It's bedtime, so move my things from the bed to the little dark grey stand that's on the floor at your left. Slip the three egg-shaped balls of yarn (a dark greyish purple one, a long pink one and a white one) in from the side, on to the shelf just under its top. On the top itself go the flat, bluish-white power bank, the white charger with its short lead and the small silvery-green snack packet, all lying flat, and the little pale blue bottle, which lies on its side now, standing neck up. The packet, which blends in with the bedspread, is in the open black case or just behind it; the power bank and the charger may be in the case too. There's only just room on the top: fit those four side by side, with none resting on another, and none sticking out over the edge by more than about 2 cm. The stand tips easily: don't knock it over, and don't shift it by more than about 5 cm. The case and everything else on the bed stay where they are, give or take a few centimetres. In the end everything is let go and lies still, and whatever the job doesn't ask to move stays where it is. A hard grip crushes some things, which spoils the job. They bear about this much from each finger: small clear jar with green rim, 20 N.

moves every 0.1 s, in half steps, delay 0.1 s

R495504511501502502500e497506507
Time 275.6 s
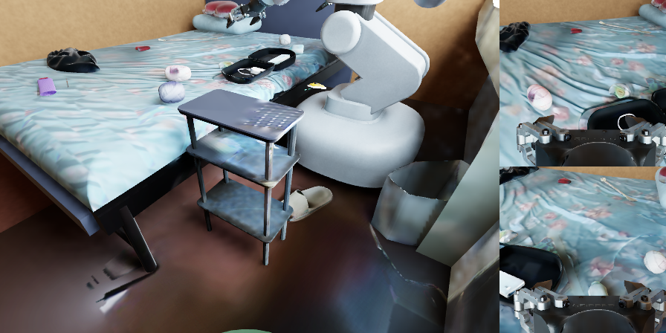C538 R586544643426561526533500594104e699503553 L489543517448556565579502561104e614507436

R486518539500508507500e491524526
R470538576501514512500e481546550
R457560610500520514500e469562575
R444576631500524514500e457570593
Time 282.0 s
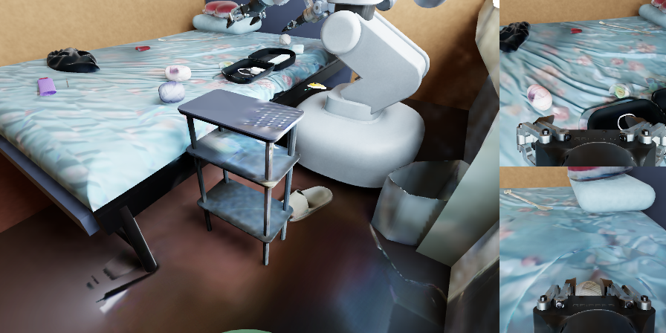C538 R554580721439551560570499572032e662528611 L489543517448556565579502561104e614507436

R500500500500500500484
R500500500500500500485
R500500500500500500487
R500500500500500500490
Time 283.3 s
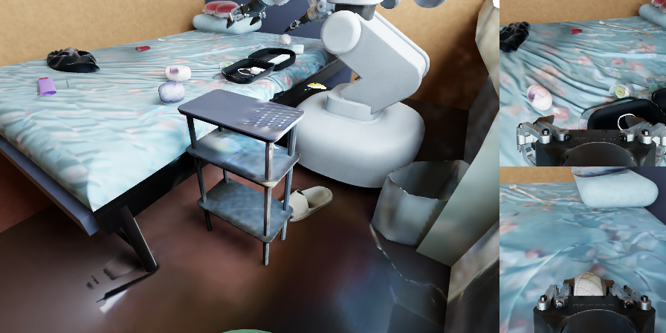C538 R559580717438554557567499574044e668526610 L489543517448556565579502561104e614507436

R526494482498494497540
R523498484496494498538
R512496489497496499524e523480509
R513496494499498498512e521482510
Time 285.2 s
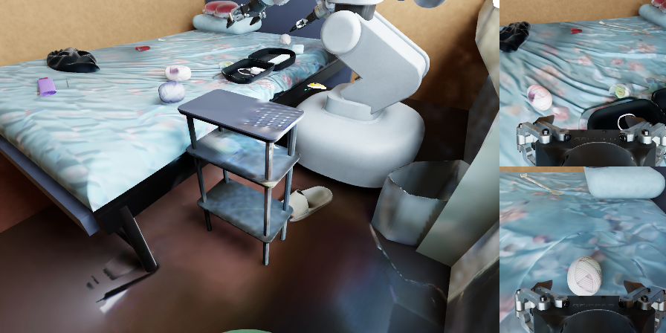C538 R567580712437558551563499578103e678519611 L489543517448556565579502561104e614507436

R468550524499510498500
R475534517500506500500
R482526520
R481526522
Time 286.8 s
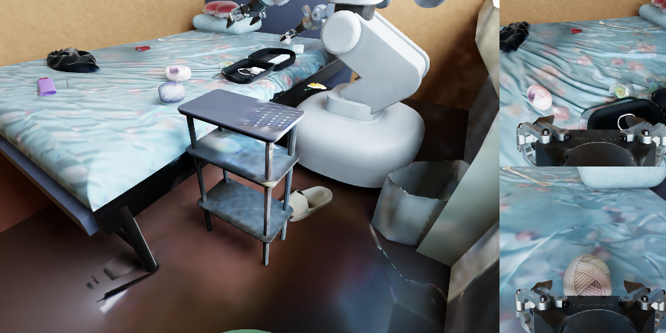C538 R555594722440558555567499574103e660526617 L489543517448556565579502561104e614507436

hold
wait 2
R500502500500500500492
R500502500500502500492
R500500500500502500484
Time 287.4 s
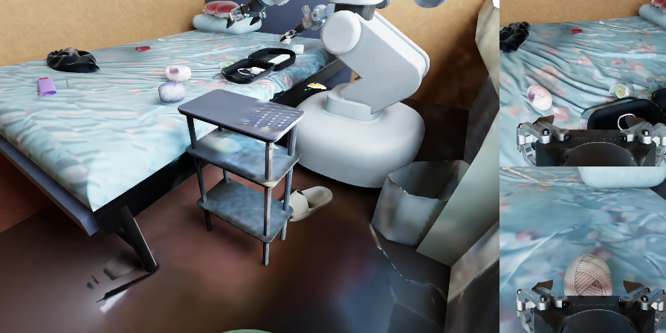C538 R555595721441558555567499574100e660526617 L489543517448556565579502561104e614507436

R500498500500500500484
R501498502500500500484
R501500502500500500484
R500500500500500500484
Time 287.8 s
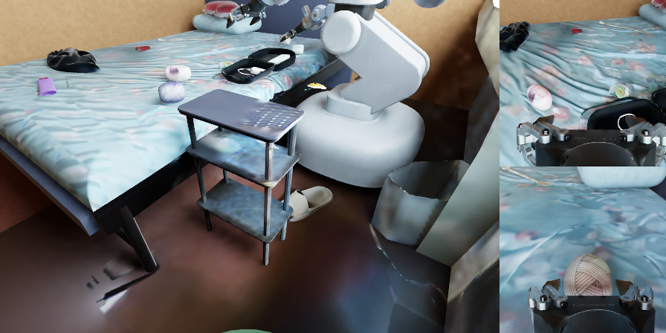C538 R555595722441558556568499574080e660527616 L489543517448556565579502561104e614507436

R500500500500500500484
R500500500500500500484
R500500500500500500484
R500500500500500500484
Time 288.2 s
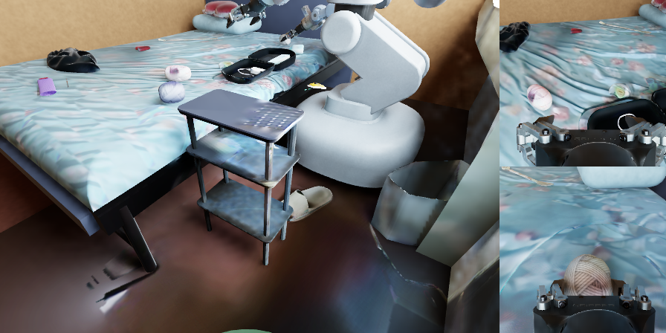C538 R555595722441558556568499574065e660527616 L489543517448556565579502561104e614507436

R500500500500500500484
R500500500500500500492
R500500500500500500492
R500486500500500500492
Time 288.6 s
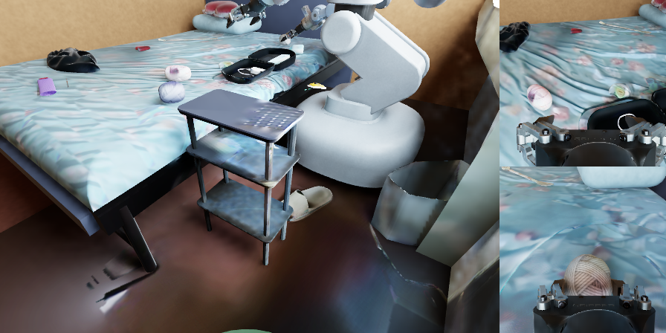C538 R555595722441558556568499574064e660526616 L489543517448556565579502561104e614507436

R500474500
R498444501
R498424501
R497428502
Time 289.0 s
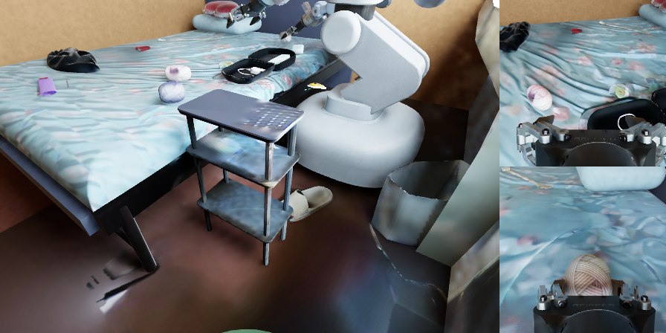C538 R555588721441559555568499573064e662526617 L489543517448556565579502561104e614507436

R496448501
R499478498
R499492498e508492509
R500498500e506492508
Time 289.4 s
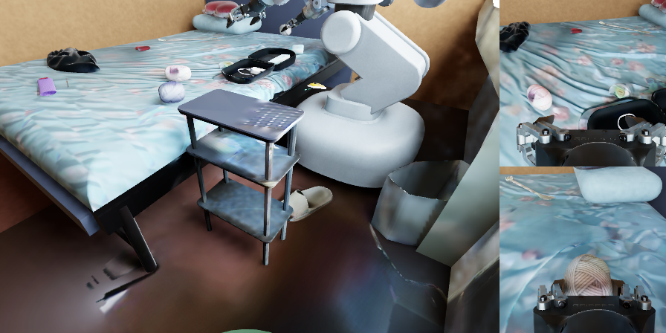C538 R555580722441558555568499574064e664524617 L489543517448556565579502561104e614507436

hold
hold
hold
R487502492498498501490e497500502
R452508470497492502490e486502507
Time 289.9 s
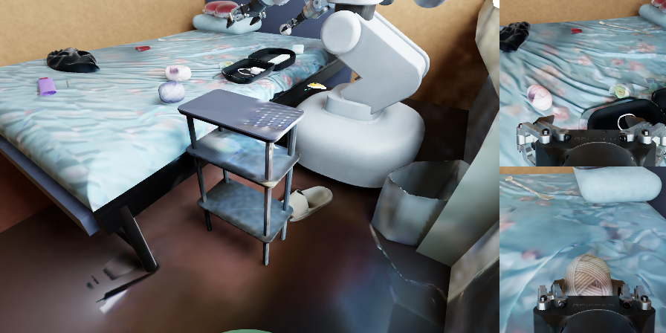C538 R554580721441558555568499574064e664523618 L489543517448556565579502561104e614507436

R406512441495482503490e469506514
R365516409495474506490e453508520
R336516382495466506490e440506526
R321512356495460506490e431504530
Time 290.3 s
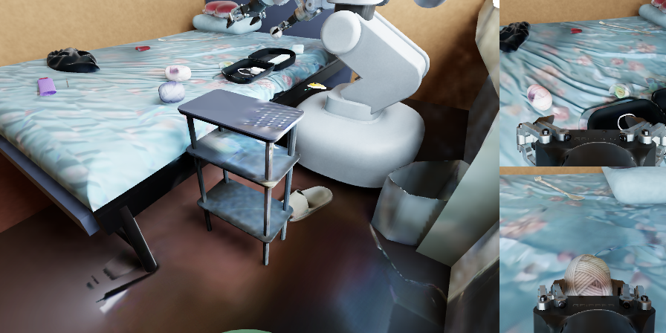C538 R534582707432558544556503582064e658524621 L489543517448556565579502561104e614507436

R316504338495456506490e423500536
R323500323498452504490e417494538
R340496319501452502490e415488539
R362496323503452501490e417482538
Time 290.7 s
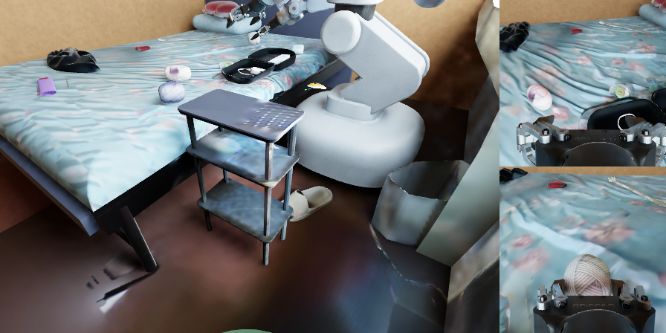C538 R498583674420556519528507596064e643524628 L489543517448556565579502561104e614507436

R389496334504454499490e420478535
R415500355508458497490e428474533
R438502378508464497490e435472530
R456504404508470497490e447474525
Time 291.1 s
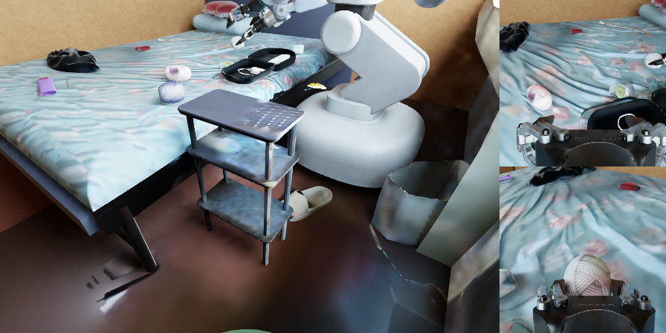C538 R477582641418557495497503600064e628520635 L489543517448556565579502561104e614507436

R472508434508478497490e461480517
R485506464506488498490e475488510
R497504488e491494504
hold
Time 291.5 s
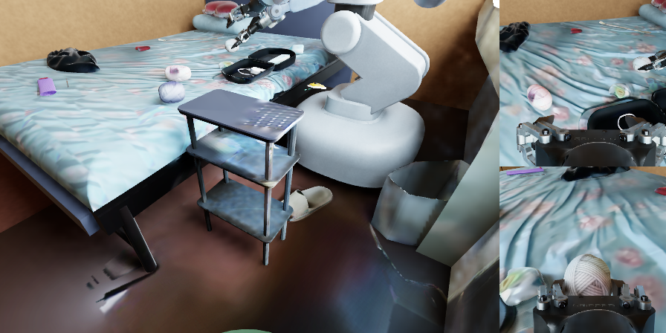C538 R472583628420558487483499599064e620516638 L489543517448556565579502561104e614507436

hold
R499498503
R499498503
R499516503
R499530503
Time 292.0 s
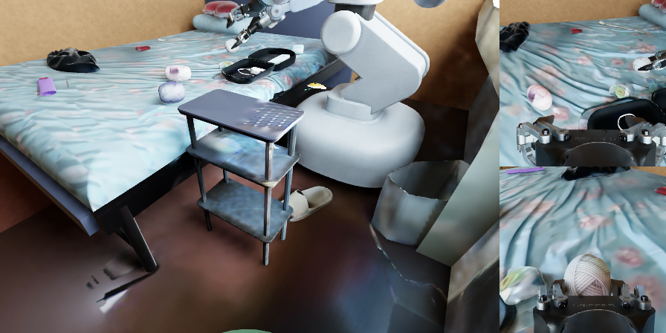C538 R472583629420558487483499599064e620516638 L489543517448556565579502561104e614507436

R502538503
R503526501
R503520501
R501518497
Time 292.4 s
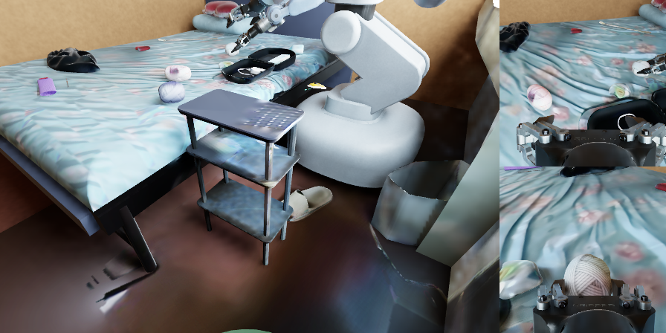C538 R472588629420558487484499599064e619517636 L489543517448556565579502561104e614507436

R503520498
R503520498
R502518499
R501516497
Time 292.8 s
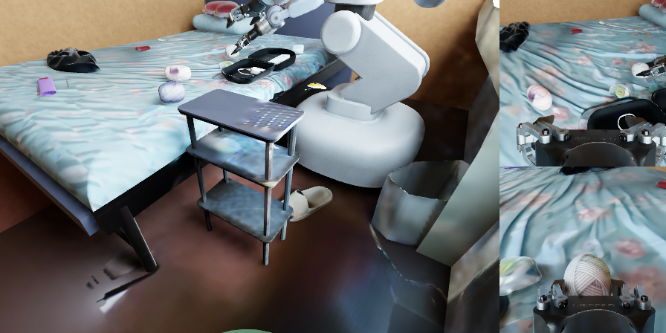C538 R472591629420558487484499599064e618518636 L489543517448556565579502561104e614507436

R502516496
R503514498
R503510498
R501504497
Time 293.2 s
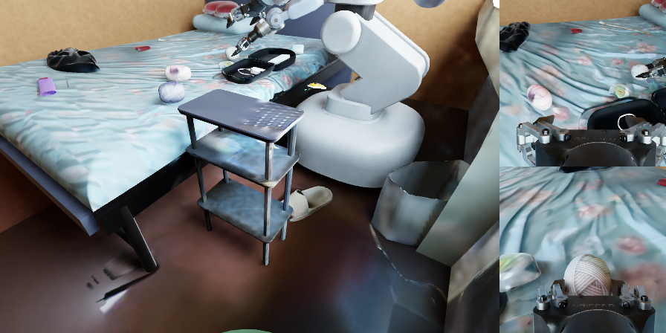C538 R472593629420558487484499599064e617518635 L489543517448556565579502561104e614507436

R501502497
R501504497
hold
hold
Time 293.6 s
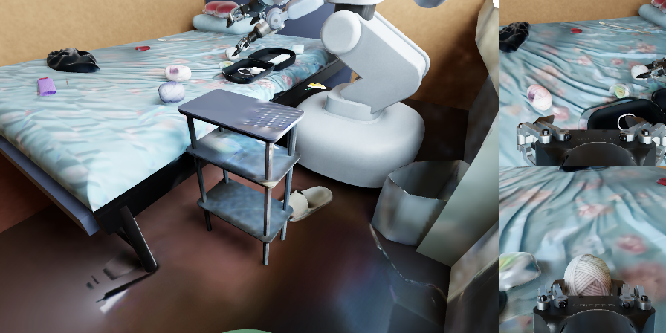C538 R472594629420558487483499599064e617518635 L489543517448556565579502561104e614507436

hold
hold
R502500499500498500524
R502500499500500500524
R499500503500500500519
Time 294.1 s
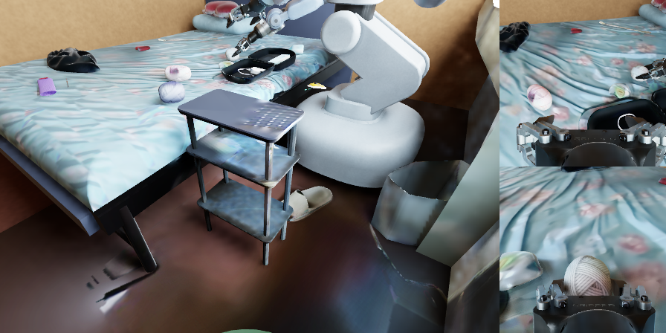C538 R472594629420558487483499599074e617518635 L489543517448556565579502561104e614507436

R499500503500500500506
hold
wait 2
R514480503
R528462505
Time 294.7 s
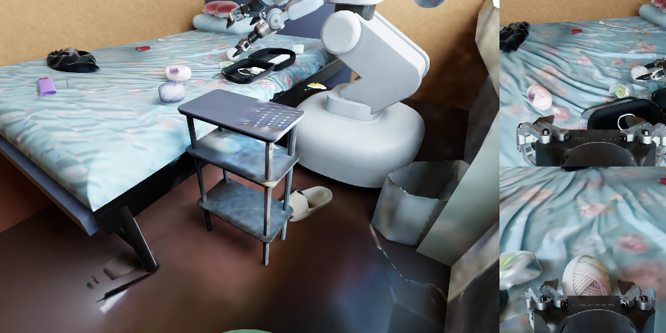C538 R473593629420558487483499599086e618518635 L489543517448556565579502561104e614507436

R538428506500500500517
R542402501498500501517
R522404497499498503513
R506426491
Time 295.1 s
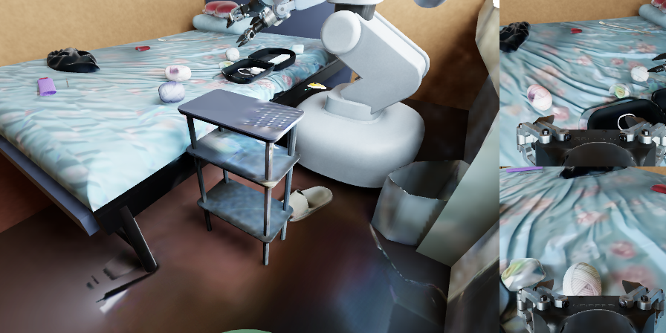C538 R480580632420559487484499599101e628514641 L489543517448556565579502561104e614507436

R498462489
R499484498
hold
hold
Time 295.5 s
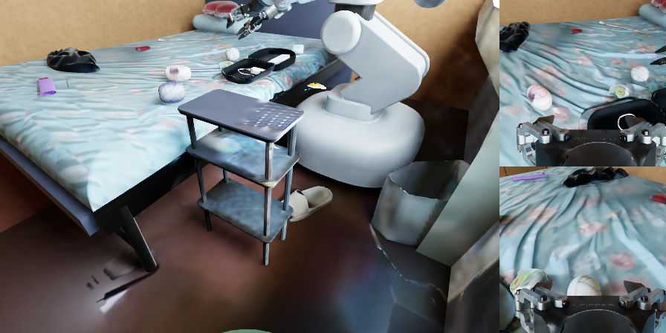C538 R480573630420558486483499598103e631512643 L489543517448556565579502561104e614507436

R512506507499502498500e508500502
R538514527495508496500e533496502
R577524556493516493500e565488506
R618532579492522488500e596476509
R649532590493524486500e618460509
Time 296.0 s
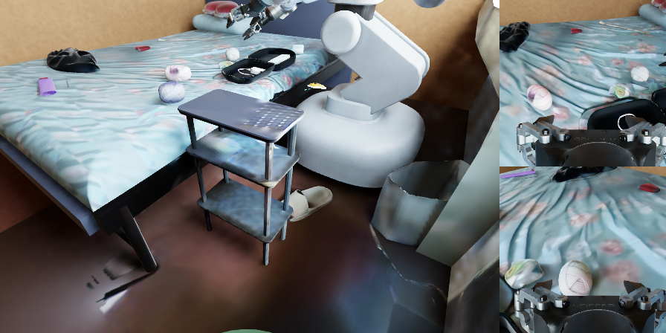C538 R491576639421560491491503600103e639509644 L489543517448556565579502561104e614507436

R674526594494526485500e629440508
R689514591495526482500e634416508
R694498578496524481500e627394505
R687480564500520478500e613374505
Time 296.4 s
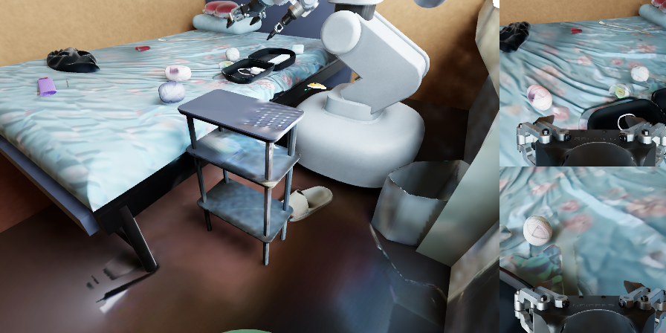C538 R527580659428570502511508599103e664495646 L489543517448556565579502561104e614507436

R672468542500514476500e588356505
R652458520502510474500e561346507
R627456498502504474500e533346509
R601460474500498476500e507354510
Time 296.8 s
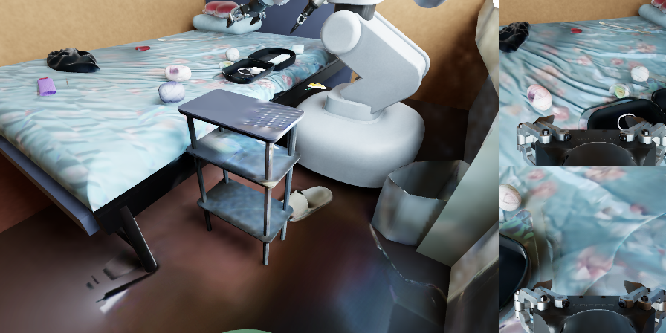C538 R561574668442581510523504597103e680467647 L489543517448556565579502561104e614507436

R579466463500496476500e485368510
R562472455500494478500e471386510
R543482449499490481500e462408512
R533492456499492484500e467436508
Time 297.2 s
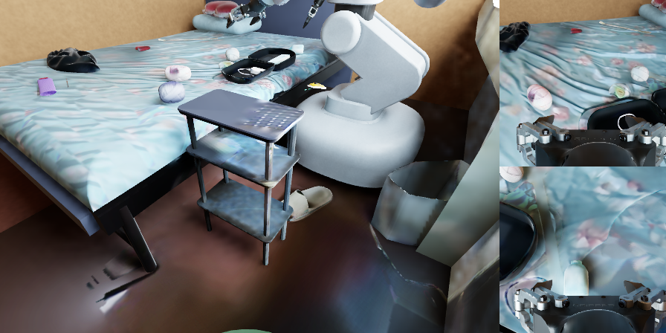C538 R576567663456589510521500598103e678442649 L489543517448556565579502561104e614507436

R517494471499496491500e479464505
R507498485e491486501
R502500496
hold
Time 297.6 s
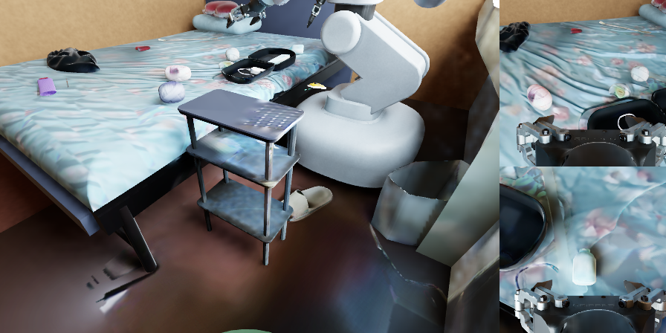C538 R579566658461592508519499598103e674434650 L489543517448556565579502561104e613507436

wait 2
L497502507e496504501
L490512524506502498500e485518506
L482522551515504497500e467536513
L474534579519504496500e450552520
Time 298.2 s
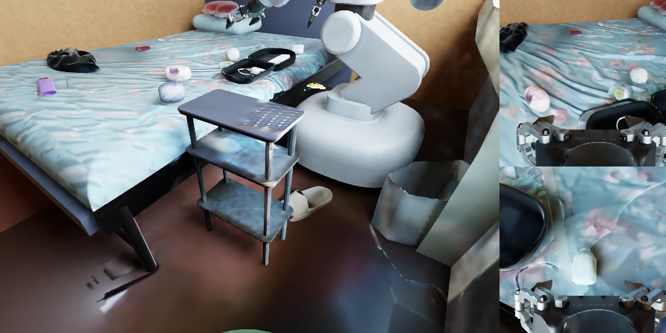C538 R579566658461592508519499598103e674434650 L488544520449554567579500561104e611510437

L470542608523508494500e433564526
L470546637524512493500e413572533
L472550660523516494500e397574541
L481550681520520494500e386570549
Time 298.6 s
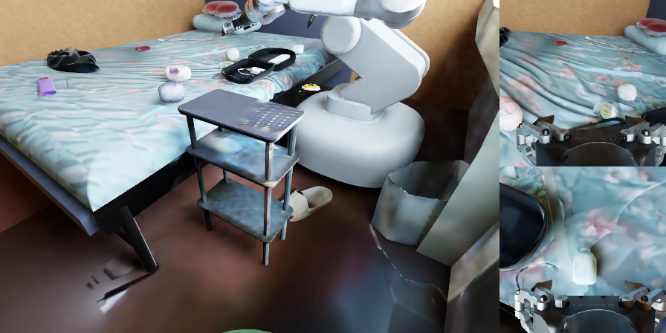C538 R579566658461592508519499598103e674434650 L482552542455545577583489555104e597522443

L489550692514524495500e375562554
L498548695509526499500e368552559
L505548688503526501500e365538561
L511550672496526505500e366524563
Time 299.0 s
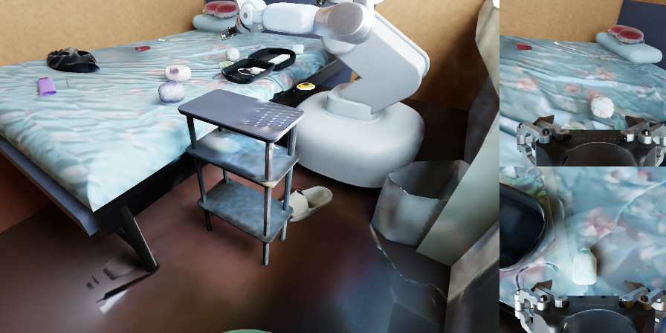C538 R579566658461592508519499598103e674434650 L480561580468539587590483540104e573533453

L508552650491526508500e371510559
L504554623488524511500e379498557
L494552597485518513500e389490550
L488548571483514514500e406484543
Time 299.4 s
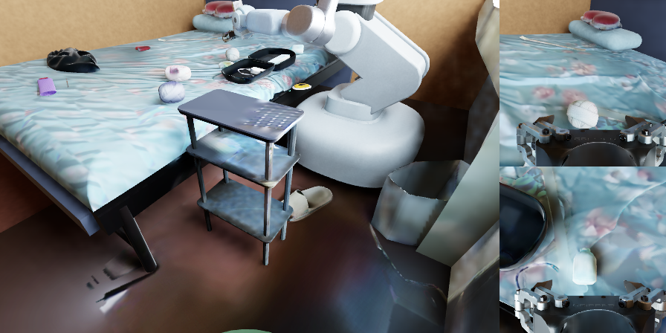C538 R579566658461592508519499598103e674434650 L482571607480542588596490526104e549535465

L483540550486512515500e424482535
L483530531488508511500e445484526
L486522515492504506500e466488514
L492508506e485494506
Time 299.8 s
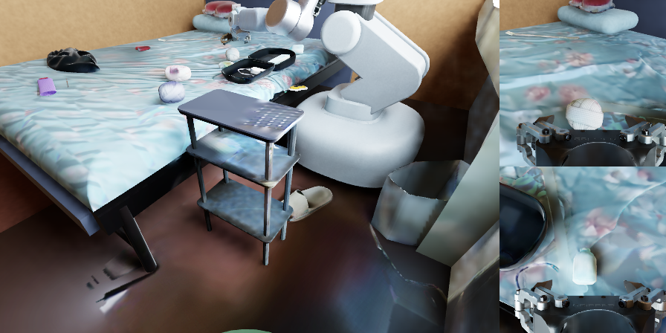C538 R579566658461592508519499598103e674434650 L480579617483549586598500520104e535532471

L497504499
hold
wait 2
L495518511501504502500
L490534521501510502500
